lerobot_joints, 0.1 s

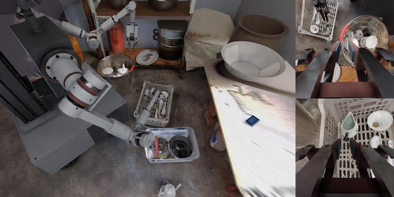R joints 120 -70 -122 -75 50 63 -14, 519 -161 114, 34 45 -83, 57 -79 -20, 22. L joints -143 -115 109 -65 -18 128 88, 549 84 430, -23 -14 -96, -77 63 10, 21. Camera -87 -827 1166, 42 48 -77, 75 -66 0
{"right_j1.pos": 120.0, "right_j2.pos": -69.5, "right_j3.pos": -121.9, "right_j4.pos": -74.8, "right_j5.pos": 50.2, "right_j6.pos": 63.5, "right_j7.pos": -14.0, "right_grip.pos": 28, "left_j1.pos": -142.6, "left_j2.pos": -114.8, "left_j3.pos": 108.6, "left_j4.pos": -65.3, "left_j5.pos": -18.3, "left_j6.pos": 128.0, "left_j7.pos": 87.7, "left_grip.pos": 26}

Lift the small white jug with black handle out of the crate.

{"right_j1.pos": 120.0, "right_j2.pos": -69.5, "right_j3.pos": -121.9, "right_j4.pos": -74.8, "right_j5.pos": 50.2, "right_j6.pos": 63.5, "right_j7.pos": -14.0, "right_grip.pos": 29, "left_j1.pos": -142.8, "left_j2.pos": -114.7, "left_j3.pos": 109.2, "left_j4.pos": -65.9, "left_j5.pos": -18.5, "left_j6.pos": 128.1, "left_j7.pos": 87.7, "left_grip.pos": 28}
